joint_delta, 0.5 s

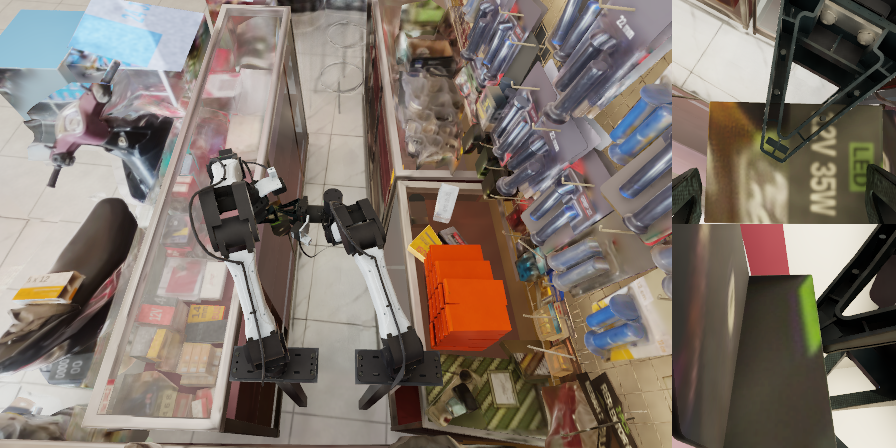R joints 21 163 91 70 -67 -85, 455 187 145, 4 100 -2, 14 1 99, 21. L joints 18 137 105 -60 27 78, 448 213 170, 12 -45 -89, -88 -47 12, 82. Camera -154 13 1119, 51 0 -86, 2 -100 2

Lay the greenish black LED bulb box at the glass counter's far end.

R499499500505496504486 L501498498492495505494
